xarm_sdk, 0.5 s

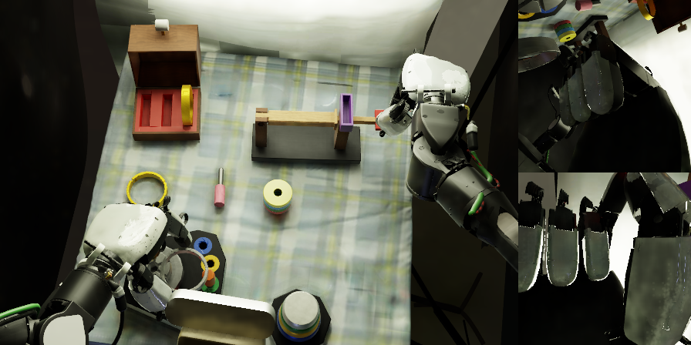R 557 -200 110, 33 66 -67, -89 45 0, 0, tips 43 84 63, 45 58 67, 27 75 4, 41 71 -10, 53 70 -27. L 293 83 101, 1 -65 -76, 100 2 0, 62, tips 16 -116 84, 16 -27 86, 19 -74 17, 37 -73 8, 51 -74 -6. Camera 11 -50 1016, 43 4 -90, 8 -100 0
right.set_servo_cartesian([557.4, -199.5, 109.8, -179.8, 47.8, -116.3])
right.set_gripper_position(0)
right.move_thumb(42.8, 83.7, 62.6)
right.move_index(45.1, 58.3, 67.1)
right.move_middle(26.8, 74.7, 4.2)
right.move_ring(41.4, 71.2, -10.3)
right.move_little(52.7, 69.5, -26.8)
left.set_servo_cartesian([293.5, 83.4, 100.7, -180.0, 40.3, 91.2])
left.set_gripper_position(555)
left.move_thumb(15.7, -115.6, 83.7)
left.move_index(16.2, -27.2, 85.8)
left.move_middle(19.2, -73.6, 17.3)
left.move_ring(36.8, -73.4, 8.1)
left.move_little(51.2, -74.5, -6.1)

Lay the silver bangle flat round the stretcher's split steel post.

right.set_servo_cartesian([557.5, -199.6, 109.7, -179.9, 47.9, -116.5])
right.move_thumb(42.9, 84.1, 62.6)
right.move_index(45.1, 58.6, 66.9)
left.set_servo_cartesian([300.9, 118.6, 94.4, -180.3, 39.5, 95.7])
left.set_gripper_position(426)
left.move_thumb(15.6, -115.9, 83.7)
